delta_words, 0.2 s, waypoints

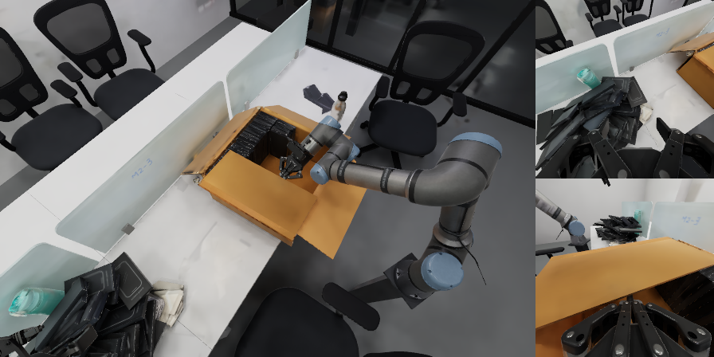R 50 904 511, -65 56 -51, -61 0 79, 0. L -458 684 -37, -23 88 42, 87 0 49, 88. Camera 1107, 0 87 50, 100 0 0

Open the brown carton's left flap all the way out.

R left 2 up 25 near 2 tipnear 1 cw 1 tipleft 1 open 1 L open 1
